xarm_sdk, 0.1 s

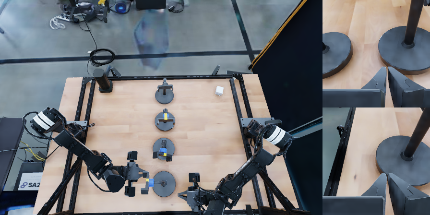R -290 -64 62, 6 82 -57, 100 -1 8, 2. L -196 93 61, 2 -85 -53, -100 3 -8, 2. Camera -261 18 923, 42 0 -91, -2 -100 0
right.set_servo_cartesian([-290.3, -63.9, 61.7, 171.7, -54.7, 96.1])
right.set_gripper_position(19)
left.set_servo_cartesian([-195.9, 92.6, 61.2, -171.8, -57.4, -98.7])
left.set_gripper_position(18)

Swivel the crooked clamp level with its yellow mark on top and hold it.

right.set_servo_cartesian([-286.9, -56.2, 87.1, 158.3, -53.0, 106.5])
right.set_gripper_position(147)
left.set_servo_cartesian([-200.8, 103.2, 81.4, -156.2, -59.3, -114.4])
left.set_gripper_position(229)
